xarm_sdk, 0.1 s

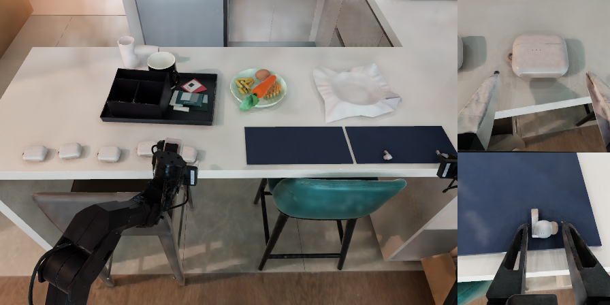R 586 -613 20, 90 1 -43, 1 -100 0, 32. L 531 143 30, 90 -9 -43, -10 -99 0, 76. Camera 1 2 749, 62 1 -79, 4 -100 1
right.set_servo_cartesian([586.1, -612.6, 19.6, -179.9, -64.7, 0.5])
right.set_gripper_position(273)
left.set_servo_cartesian([531.5, 143.3, 30.1, 179.5, -64.3, -5.4])
left.set_gripper_position(643)

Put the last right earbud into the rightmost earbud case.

right.set_servo_cartesian([590.2, -614.0, 15.3, -180.6, -65.1, 1.1])
right.set_gripper_position(286)
left.set_servo_cartesian([544.7, 143.7, 22.8, 179.4, -64.6, -5.0])
left.set_gripper_position(652)
